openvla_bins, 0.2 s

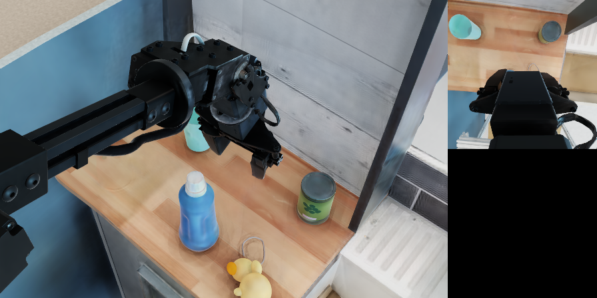R 18 5 578, 12 48 87, 82 44 -36, 43. Camera 610, 0 -63 -77

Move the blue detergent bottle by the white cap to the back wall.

117 127 123 128 122 121 212
